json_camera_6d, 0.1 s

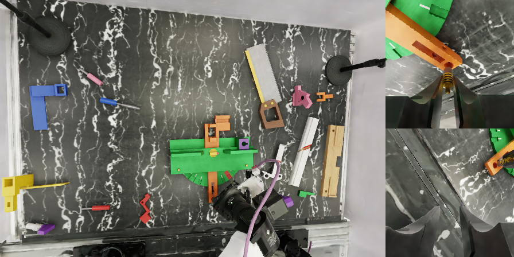R 69 402 695, -57 -72 40, 61 -69 -38, 27. L 80 233 707, -17 -6 98, 72 67 17, 12. Camera 723, 18 6 -98
{"right": {"position": [0.069, 0.402, 0.695], "rotation": [-0.554, -0.028, -0.832, 0.610, -0.695, -0.382], "gripper": 0.027}, "left": {"position": [0.080, 0.233, 0.707], "rotation": [0.673, -0.737, 0.067, 0.720, 0.673, 0.167], "gripper": 0.012}}

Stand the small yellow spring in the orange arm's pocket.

{"right": {"position": [0.069, 0.402, 0.695], "rotation": [-0.554, -0.028, -0.832, 0.610, -0.694, -0.382], "gripper": 0.027}, "left": {"position": [0.079, 0.234, 0.711], "rotation": [0.670, -0.739, 0.066, 0.723, 0.670, 0.167], "gripper": 0.000}}
